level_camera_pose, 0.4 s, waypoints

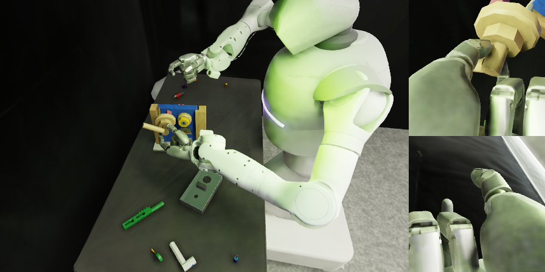R -89 470 786, -24 -5 -97, 90 -38 -21, 44, tips -55 -63 201, -51 -116 200, -29 -73 101, -9 -76 96, 11 -84 87. L -144 600 623, -49 -28 83, -45 89 3, 17, tips -42 84 193, -44 112 194, -23 80 98, -2 81 92, 15 86 84. Camera 826, 0 72 70, 100 0 0
R478618447476495403590462479044t500500500i500500500m500500500r500500500l500500500 L464650406451472583455589503017t500500500i500500500m500500500r500500500l500500500

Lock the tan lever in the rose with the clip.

R481613451482514403598504483046t500499500 L472675406460501592496600497000t500499500
